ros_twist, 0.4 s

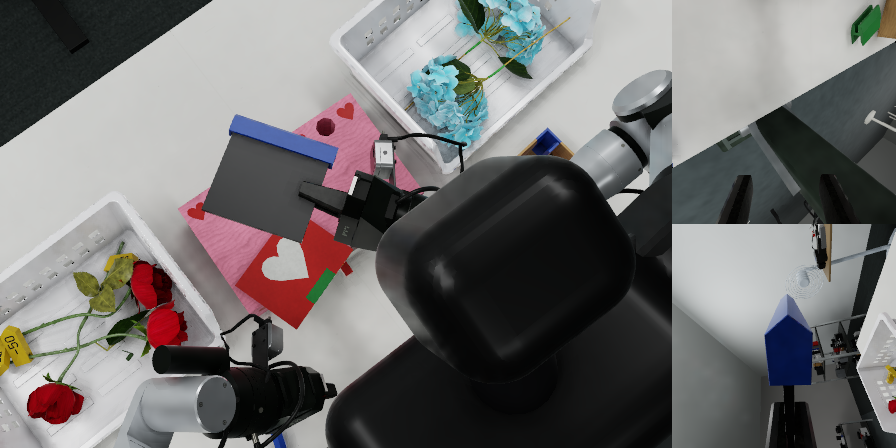R 312 10 346, 83 55 5, -8 20 -98, 5. L 104 161 158, -37 -50 -78, -13 -81 58, 50. Camera 104 121 1354, 15 -11 -98, -60 -80 0

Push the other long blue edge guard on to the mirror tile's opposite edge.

right_twist: {linear: {x: 0.000, y: 0.000, z: 0.000}, angular: {x: 0.00, y: 0.00, z: 0.00}}
right_gripper: {position: 0.000}
left_twist: {linear: {x: -0.027, y: 0.095, z: -0.116}, angular: {x: 0.66, y: -0.11, z: -0.23}}
left_gripper: {position: 0.050}
